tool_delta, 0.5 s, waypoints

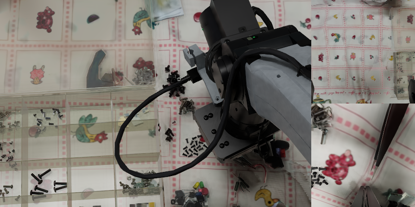R 101 812 250, 0 100 0, 89 0 45, 2. L -340 531 248, -3 89 45, 100 2 4, 98. Camera 825, 0 94 35, 100 0 0

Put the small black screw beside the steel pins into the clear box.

R509501437500499500499 L500500500
